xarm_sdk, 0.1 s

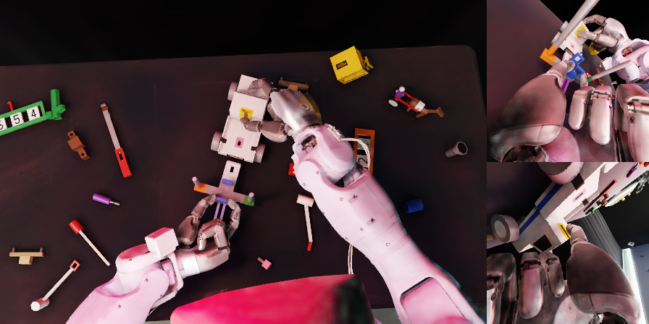R 537 -28 79, 34 63 -70, -92 38 -10, 54, tips -57 -57 201, -54 -123 203, -28 -75 101, -8 -76 93, 11 -84 84. L 347 56 73, 92 -39 1, -39 -92 -1, 21, tips -46 80 194, -45 110 193, -28 79 96, -7 80 91, 12 87 82. Camera 240 24 946, 20 -2 -98, -11 -99 0
right.set_servo_cartesian([536.5, -27.5, 78.9, -171.6, 44.8, -106.3])
right.set_gripper_position(487)
right.move_thumb(-57.3, -57.2, 201.2)
right.move_index(-54.3, -122.8, 202.6)
right.move_middle(-28.2, -74.6, 100.9)
right.move_ring(-8.3, -75.7, 92.6)
right.move_little(11.3, -83.9, 83.7)
left.set_servo_cartesian([346.9, 55.9, 73.0, -54.7, -89.5, -148.1])
left.set_gripper_position(179)
left.move_thumb(-46.2, 80.5, 193.8)
left.move_index(-45.2, 110.1, 192.9)
left.move_middle(-27.7, 78.9, 96.5)
left.move_ring(-6.9, 80.2, 90.8)
left.move_little(12.4, 86.7, 82.2)

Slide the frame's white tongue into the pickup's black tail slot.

right.set_servo_cartesian([537.5, -27.3, 79.1, -171.5, 44.9, -106.2])
right.set_gripper_position(103)
right.move_thumb(-55.3, -62.0, 200.7)
right.move_index(-52.1, -117.6, 201.9)
left.set_servo_cartesian([346.8, 56.0, 72.8, -54.5, -89.5, -148.2])
left.set_gripper_position(0)
left.move_thumb(-46.2, 80.4, 193.8)
left.move_middle(-27.8, 78.9, 96.4)
